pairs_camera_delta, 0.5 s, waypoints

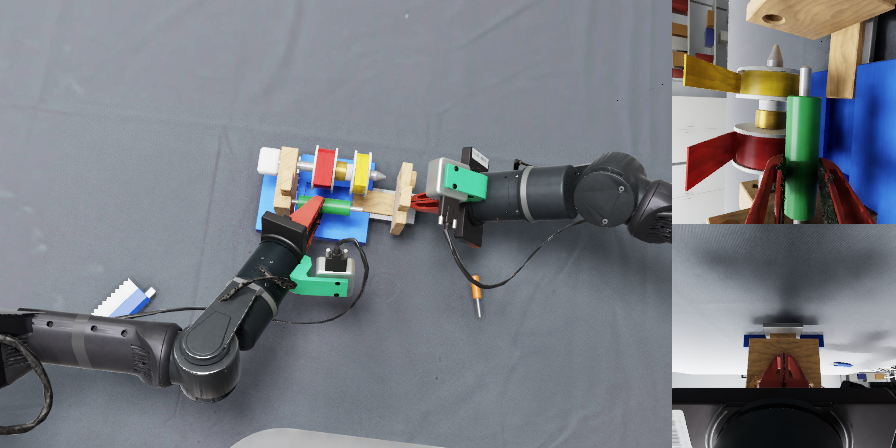R 103 -25 904, -80 3 60, -13 97 -22, 0. L -27 -17 872, 44 -64 63, -5 68 73, 17. Camera 921, 0 -22 -97

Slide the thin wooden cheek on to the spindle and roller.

R: position x=-16 y=-2 z=-2 rotation rx=-0.2 ry=+0.1 rz=+0.2 | L: position x=-6 y=+0 z=+0 rotation rx=-0.1 ry=-0.3 rz=-0.1 grip=-17
